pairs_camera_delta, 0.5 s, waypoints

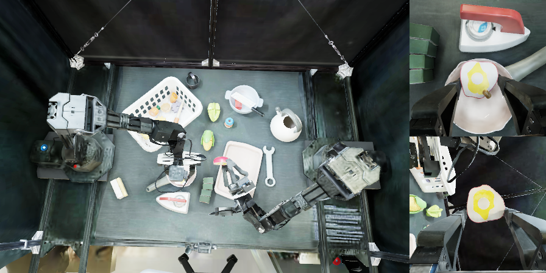R 70 88 872, -54 -83 14, 20 -28 -94, 51. L -88 149 1011, -2 77 64, -100 0 -3, 50. Camera 1056, 1 -30 -95

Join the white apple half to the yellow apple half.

R: grip=-22 | L: position x=+4 y=-31 z=-97 rotation rx=-15.9 ry=-15.5 rz=-26.0 grip=-19
